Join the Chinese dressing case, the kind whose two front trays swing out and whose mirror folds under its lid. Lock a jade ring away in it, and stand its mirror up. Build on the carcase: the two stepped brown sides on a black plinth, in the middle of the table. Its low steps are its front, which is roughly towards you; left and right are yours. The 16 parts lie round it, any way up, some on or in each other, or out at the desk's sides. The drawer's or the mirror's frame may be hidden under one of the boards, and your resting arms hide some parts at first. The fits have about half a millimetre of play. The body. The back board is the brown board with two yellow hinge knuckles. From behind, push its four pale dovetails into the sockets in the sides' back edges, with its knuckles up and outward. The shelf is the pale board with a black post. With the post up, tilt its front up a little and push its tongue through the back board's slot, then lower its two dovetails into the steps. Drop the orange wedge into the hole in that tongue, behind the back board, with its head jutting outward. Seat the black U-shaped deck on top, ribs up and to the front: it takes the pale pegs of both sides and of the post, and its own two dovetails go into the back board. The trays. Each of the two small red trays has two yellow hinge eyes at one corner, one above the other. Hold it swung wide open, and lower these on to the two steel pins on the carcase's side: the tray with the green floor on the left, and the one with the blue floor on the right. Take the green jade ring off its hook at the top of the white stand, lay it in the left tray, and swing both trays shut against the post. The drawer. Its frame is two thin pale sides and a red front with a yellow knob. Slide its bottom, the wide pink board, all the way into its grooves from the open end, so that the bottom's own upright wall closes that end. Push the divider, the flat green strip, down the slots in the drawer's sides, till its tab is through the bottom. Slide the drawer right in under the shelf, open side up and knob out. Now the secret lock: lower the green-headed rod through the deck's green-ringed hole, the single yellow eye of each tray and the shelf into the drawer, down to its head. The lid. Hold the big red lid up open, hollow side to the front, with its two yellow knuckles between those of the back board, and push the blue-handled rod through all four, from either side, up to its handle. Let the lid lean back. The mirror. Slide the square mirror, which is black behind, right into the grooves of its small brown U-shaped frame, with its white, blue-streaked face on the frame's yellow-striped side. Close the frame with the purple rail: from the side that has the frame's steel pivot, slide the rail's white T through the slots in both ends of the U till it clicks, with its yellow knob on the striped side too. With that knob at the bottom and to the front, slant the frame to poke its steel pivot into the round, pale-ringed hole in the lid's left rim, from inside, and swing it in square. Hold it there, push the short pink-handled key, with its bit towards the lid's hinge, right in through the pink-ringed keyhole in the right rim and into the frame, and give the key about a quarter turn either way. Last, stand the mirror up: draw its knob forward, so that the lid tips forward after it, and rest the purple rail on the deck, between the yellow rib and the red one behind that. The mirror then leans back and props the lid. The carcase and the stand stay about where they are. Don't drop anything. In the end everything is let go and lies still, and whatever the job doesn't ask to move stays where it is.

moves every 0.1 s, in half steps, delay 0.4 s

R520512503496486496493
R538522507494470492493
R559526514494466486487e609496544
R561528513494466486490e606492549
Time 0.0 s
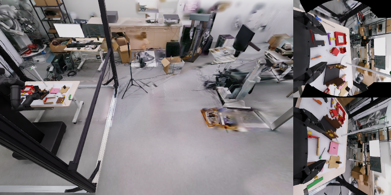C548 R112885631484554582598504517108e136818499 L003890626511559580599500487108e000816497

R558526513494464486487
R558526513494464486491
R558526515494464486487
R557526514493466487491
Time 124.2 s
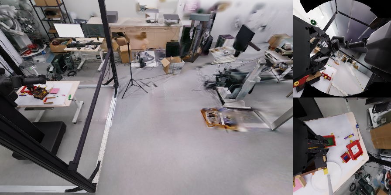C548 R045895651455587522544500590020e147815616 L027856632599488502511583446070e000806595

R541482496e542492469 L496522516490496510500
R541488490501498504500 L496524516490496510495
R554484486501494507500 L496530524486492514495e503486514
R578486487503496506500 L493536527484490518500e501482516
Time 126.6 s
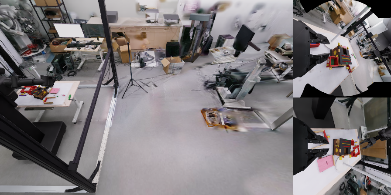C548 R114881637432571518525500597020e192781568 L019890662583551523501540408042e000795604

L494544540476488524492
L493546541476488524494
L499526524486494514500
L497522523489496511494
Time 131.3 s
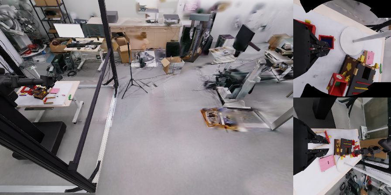C548 R114881637431571518525500597020e192780567 L020912682549587506515499401005e000795622

L549424473501518499496
L562454460501524499496
L561476462501524499496
L559488457500524500496
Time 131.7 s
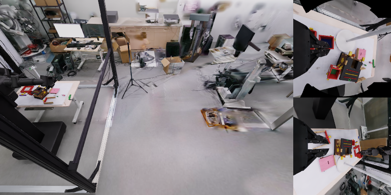C548 R114881637431571518525500597020e192780567 L024890679550587503507500400005e000780620

L558494459500524500496
L561496459500524500496
L562500455500524500496
L544500467500518500496e513510507
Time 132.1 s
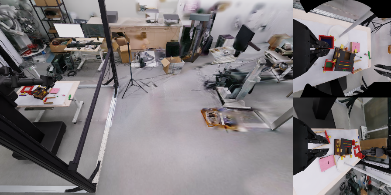C548 R114881637431571518525500597020e192780567 L036885671550587495491500400005e000775621

L544498470500518500496e513512507
L554500463500520500496
L565500452500526500496
L545500466500518500496
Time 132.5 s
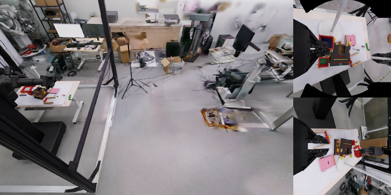C548 R114881637431571518525500597020e192780567 L045885664548587489477500403005e000775624

L542500469499516499496
L551500463500522500496
L563500453500526500496
L544500467500518500496e524512510
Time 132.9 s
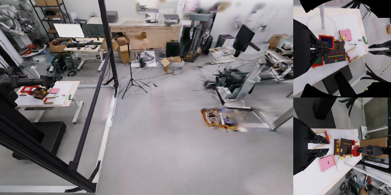C548 R114881637431571518525500597020e192780567 L055885657546587483464500407005e000776626

L542502466500518500496e525516508
L552502462499520499496
L565500455499524499496
L542500472500516500496
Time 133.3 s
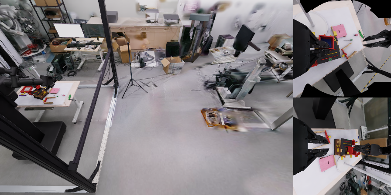C548 R114881637431571518525500597020e192780567 L066885650543587476450500413005e000777630

L542500472500518500496
L551502466500522500496
L565500455500524500496e547530507
L541500470500516500496e524530501
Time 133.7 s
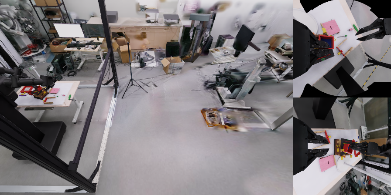C548 R114881637431571518525500597020e192780567 L075885643540587470440500420005e000779631

L545514477499514499496
L552530481500516500496
L552530479500516500496
L538542496500510500496e537564489
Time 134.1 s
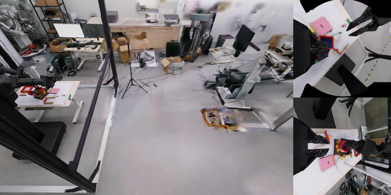C548 R114881637431571518525500597020e192780567 L084885636535587464429500429005e000783633

L531552511e530576484
L533552504497500497496
L527540501
L514522503
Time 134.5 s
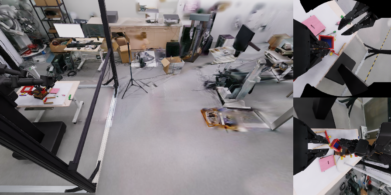C548 R114881637431571518525500597020e192780567 L093891635530588462422500437005e004790632

L497514492499502501496e491528492
L486510483e477528492
L487510479
L490506484
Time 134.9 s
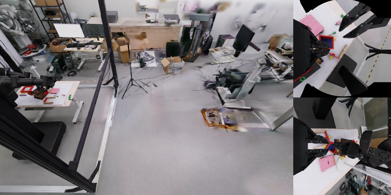C548 R114881637431571518525500597020e192780567 L097899635531587461422500438005e008801630

L491506489
L490506490e480518492
L489508489e479520490
L493506484
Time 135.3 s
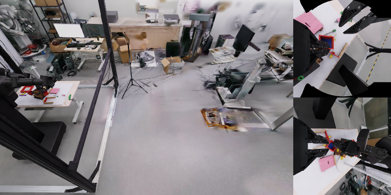C548 R114881637431571518525500597020e192780567 L095901633531587460421499438005e006804629

L494504492
L497502497
hold
hold
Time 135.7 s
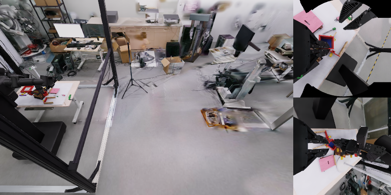C548 R114881637431571518525500597020e192780567 L093902630530587460421499438005e003806628

hold
hold
L490500507
L486500511
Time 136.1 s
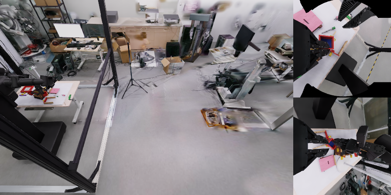C548 R114881637431571518525500597020e192780567 L093902630531587460421500438005e002806628

L484500513
L489500509
L489500509503500500496e486512494
L487498510e484514493
L490498507
L492498509
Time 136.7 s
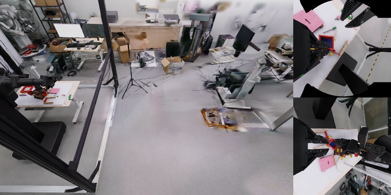C548 R114881637431571518525500597020e192780567 L091902631531586460422500438005e001806627

L493498507
L496500504
hold
hold
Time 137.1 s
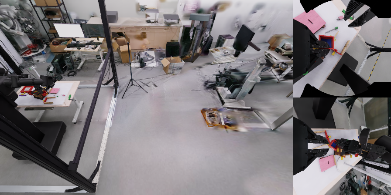C548 R114881637431571518525500597020e192780567 L089902633531587461421500438005e000808627

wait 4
L500504500
L500508500
L500512500
L501514501
L500510500
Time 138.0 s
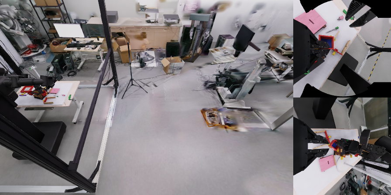C548 R114881637431571518525500597020e192780567 L088902634531587461421500438005e000808627

L500506500e500512494
Le500510494
hold
hold
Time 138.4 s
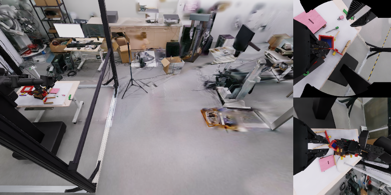C548 R114881637431571518525500597020e192780567 L088904634531587461421500438005e000809626

hold
hold
L500504500
L500508500
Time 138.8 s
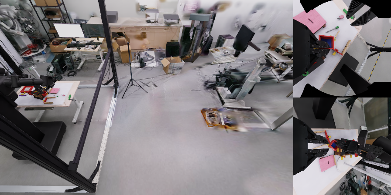C548 R114881637431571518525500597020e192780567 L088905634531587461421500438005e000810626

L500510500
L500512503
L500508503
L499506501e503512494
L500502500e500510494
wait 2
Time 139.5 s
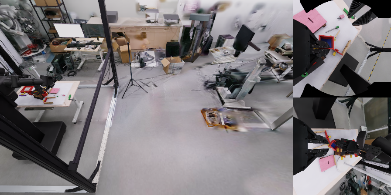C548 R114881637431571518525500597020e192780567 L088906634531587461422500438005e000811625

hold
L499502501500500500514
L499502501499500499512
L500500500499500499510
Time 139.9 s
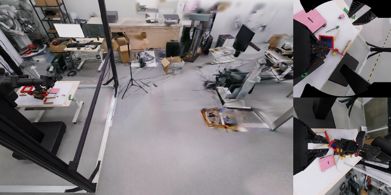C548 R114881637431571518525500597020e192780567 L088906634531587461421500438005e000812625

hold
hold
hold
hold
hold
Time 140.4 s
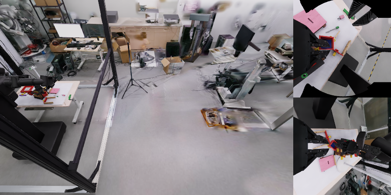C548 R114881637431571518525500597020e193780567 L089906634532586461421501438015e000812625

R483460520500512500500 L490478510
R465420541500522500500 L482454521
R451392552504522501500 L479440533
R452392554504522501500 L480436534
R461406545504520501500 L493458518
R465420538504516501500 L503484508e496504499
R470430533503514500500 L504496499e501512496
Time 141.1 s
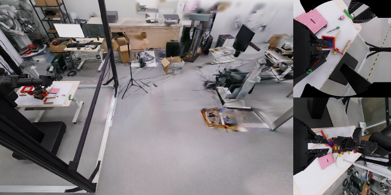C548 R109870642435571526538502593020e193777566 L085900637531586460422499438015e000809626

R477450526503508500500 L506496497
R477450526504508499500 L504496499
R475444528503512500500 L504498499
R466430534504512501500 L503498500
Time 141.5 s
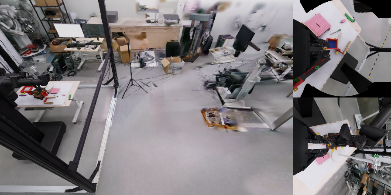C548 R103855650439571535551502586020e193775566 L084895639531587461422500438015e000807626

R479452524503508500500 L503498500
R476450524503508500500 L503496500
R475442528501514501500 L503496500
R469428537504514501500 L503498500
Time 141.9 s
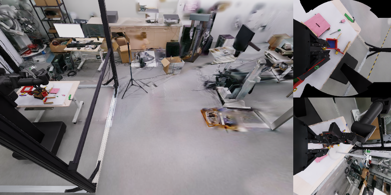C548 R099845655442571540558501581020e192776571 L084895639531587461422500438015e000807626

R480452526504508499500 L506498500
R473454527503508500500 L504496501
R468450530500514500500 L504496499
R458436537504514501500e469524574 L504496499
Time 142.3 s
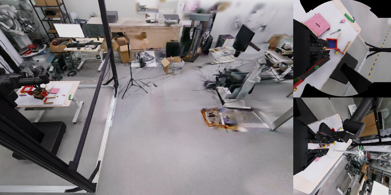C548 R094835660446571545566501575020e190777578 L084895639531587461422500438015e000808626

R472460523504508501500e479520547 L506496500e501510496
R466470523501506501500 L504498501e501512496
R458468531500512500500 L504498499
R442456536501512501500 L503498500
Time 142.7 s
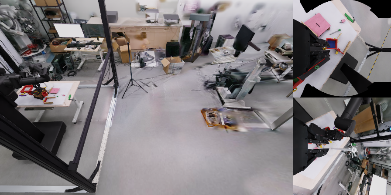C548 R088824666451570552573500569020e186780590 L083895639531587461422500438015e000808626

R441464534499512501500 L503496500
R436470536500512500500 L503496500
R439476533500510500500 L503498500
R456484519 L503498500
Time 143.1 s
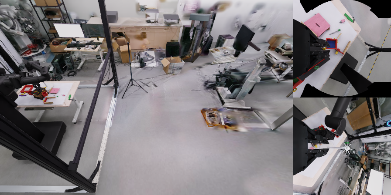C548 R082819671455570555578500563020e179782601 L084895639531587461422500438015e000809625

R465486518500506500500 L503496500
R468488518500508500500 L503496500
R466490514500504500500 L506496500
R473492513500504500500 L506498500
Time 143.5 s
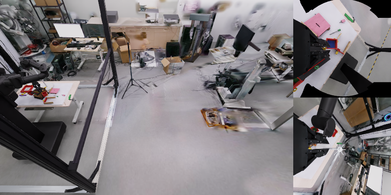C548 R071814678459570558582500557020e170782613 L084895639531587461422500438015e000809625

R479492510e476508518 L506498500
R482494507500502500500e480508514 L504496499
R484494507 L504496499
R486496506500502500500 L506496500
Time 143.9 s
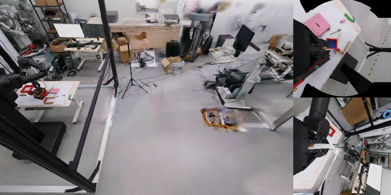C548 R066812681462570560585500553020e164782618 L083895639531587461422500438015e000809625

R487496507 L504496501
R484496504500502500500 L506496500e501510496
R490496504 L506496500e501510496
R494498500 L506498497
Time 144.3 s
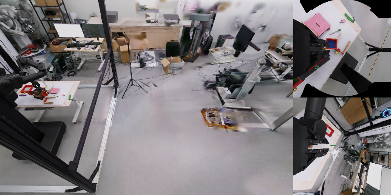C548 R063811683463570561586500551020e160782621 L083895639531587461422500438015e000809625

hold
hold
L503498500
L503498500
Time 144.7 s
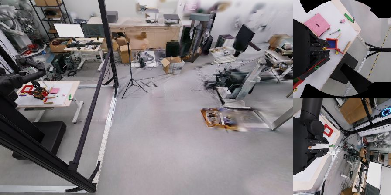C548 R061810684464570562586500550020e158782622 L084895639531587461422500438015e000810624

L503498500
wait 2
R490516510 L476484499499490499500
R480532523 L449470497499478496500
R479538521 L445472502499476496500
R479540521500502500500 L446472497499476493500
R477542526 L442470496499474493500
R480538517 L445480496499478496500
R492520509 L448488496497478494500
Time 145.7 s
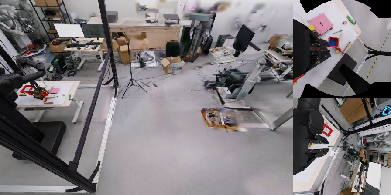C548 R058814687464570562586500551020e155784624 L076891639537586464430501429015e000809621

R497506503 L438494495496472493500
L445498499499478496500e442504451
L449504494499478496500e448506448
L443512492497474492500
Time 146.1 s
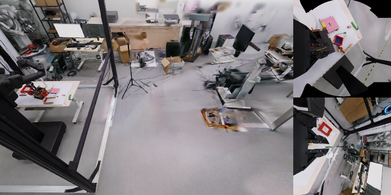C548 R055820691465570562587500550020e152787625 L064886639548583471445503417015e000807613

L443516495496478496500
L448514493497478497500
L442512496499472493500
L443516495496478496500
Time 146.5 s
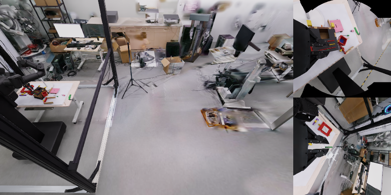C548 R055820691464570562587500550020e152787625 L054887639555581479459505409015e000806604

L445516493496478496500
L441514497499472493500
L441518495497476497500
L445516493496478496500
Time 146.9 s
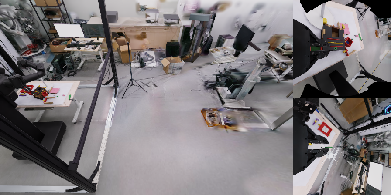C548 R055820691464570562587500550020e152787625 L042890638560579487474504404015e000804594

L442514496499474493500
L442518496497478497500
L446518495496478496500
L446514497497476494500
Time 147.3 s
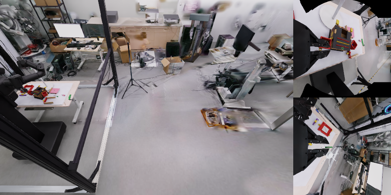C548 R055820691464570562587500550020e152787625 L033892637566575497490504401015e000801585

L439520496497478497500
L466512494499488499500
L473510496499490499500
L473508499499488499500
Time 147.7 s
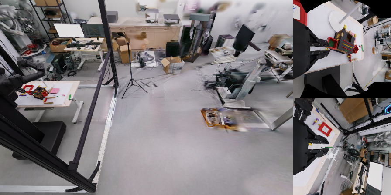C548 R055820691464570562587500550020e152787625 L021895637568573507508503400015e000798578

L469512497499488499500
L476508496499490499500
L480508497499492499500
L483506497499494499500
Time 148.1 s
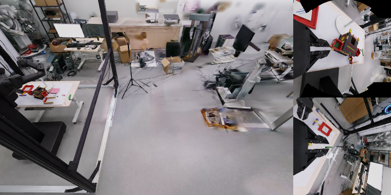C548 R055820691464570562587500550020e152787625 L014897637569572514518502402015e000796574

L482506499499492499500
L482506499499492499500
L483508497497494500500
L490506499
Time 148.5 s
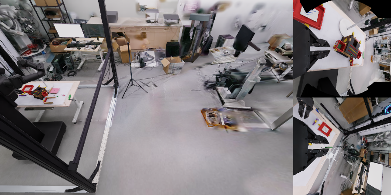C548 R055820691464570562587500550020e152787625 L011898637569571516522501402015e000795572

L494502500
L497502500
hold
hold
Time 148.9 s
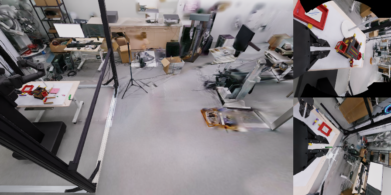C548 R055820691464570562587500550020e152787625 L009898637569570518526500403015e000794571

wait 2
R497506506501500499500
R493512510
R492514509500500497500
R494514509
R497508506
R497508506
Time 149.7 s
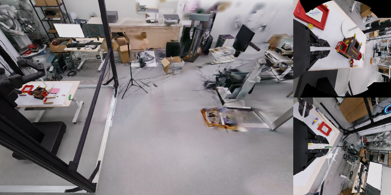C548 R054822692465569563587499550020e151787626 L009898637568571518526500403015e000794571

R496510507
R496512507
R499508504500500497479
R500504500500500497479
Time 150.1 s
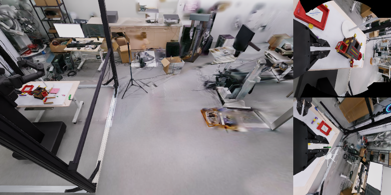C548 R053823694465570563587498550020e149788626 L009899637568571518526500403015e000794571

R501502499499500499486
R501500499500500500494
R500500500500498500494
R500500500500498500494
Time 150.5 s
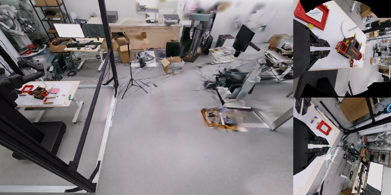C548 R052825695466570563587498550006e149788627 L009899637568571518526500403015e000794571

hold
hold
hold
hold
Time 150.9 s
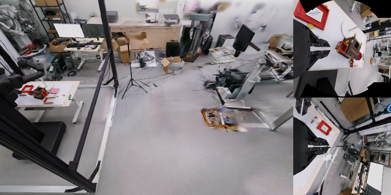C548 R052825695465570563586498550006e148788627 L009899637568571518526500403015e000794571

R497494497
R491488494
R482486490
R476488487
R470488485
R467490482
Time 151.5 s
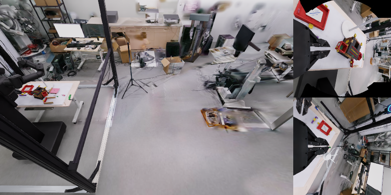C548 R052824694466570562586498550006e148788627 L009899637568571518526500403015e000794571

R467508473496504501494
R469526466490510504494
R477550460484514507494
R486564458480516509494
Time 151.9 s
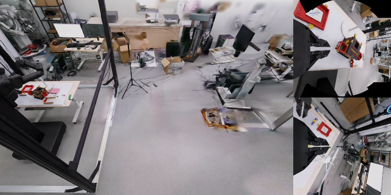C548 R047822692466570563587498550006e145789628 L009899637568571518526500403015e000794571

R494560463482514507494
R494558463482516507494
R493562462480518509494
R490558462480514509494e500524492
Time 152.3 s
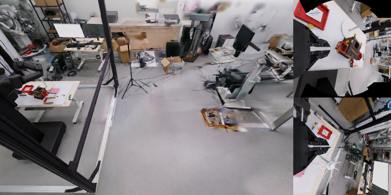C548 R043829685469574559591506541007e141794628 L009899637568571518526500403015e000794571

R493558462480516509494e500522492
R496560465482518507494
R496558465483516506494
R493558462482516507494
